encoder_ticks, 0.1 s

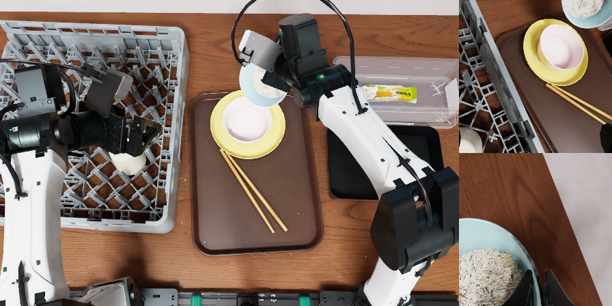R joints 23 112 92 -22 0 -50, 509 -40 195, 68 29 -67, 72 -40 56, 7. L joints 12 81 74 -59 39 26, 329 214 247, 45 -53 -71, -46 -83 33, 90. Camera 44 39 902, 32 1 -95, 1 -100 0
2313,3321,3096,1793,2046,1475,7,2183,2972,2891,1376,2493,2339,90

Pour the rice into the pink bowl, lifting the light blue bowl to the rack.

2376,3253,2913,1959,2161,1429,0,2184,2979,2891,1377,2497,2339,90
